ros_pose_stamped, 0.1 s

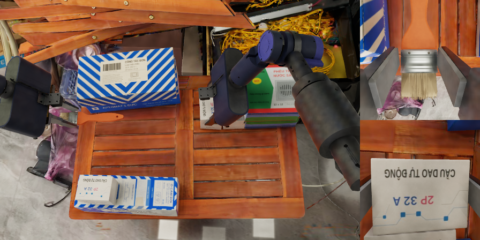R 634 -83 60, 1 35 -94, 99 11 5, 77. L 564 248 132, 4 -46 -89, -100 -10 0, 36. Camera 270 -94 884, 37 9 -93, 8 -99 -7
right_pose: {position: {x: 0.6341, y: -0.0835, z: 0.0603}, orientation: {x: -0.655, y: -0.734, z: -0.136, w: 0.115}}
right_gripper: {position: 0.0766}
left_pose: {position: {x: 0.5645, y: 0.2477, z: 0.1317}, orientation: {x: 0.720, y: -0.653, z: 0.174, w: 0.159}}
left_gripper: {position: 0.0361}

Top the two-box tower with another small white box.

right_pose: {position: {x: 0.6338, y: -0.0838, z: 0.0609}, orientation: {x: -0.655, y: -0.734, z: -0.135, w: 0.115}}
right_gripper: {position: 0.0357}
left_pose: {position: {x: 0.5646, y: 0.2476, z: 0.1315}, orientation: {x: 0.720, y: -0.653, z: 0.173, w: 0.159}}
left_gripper: {position: 0.0000}
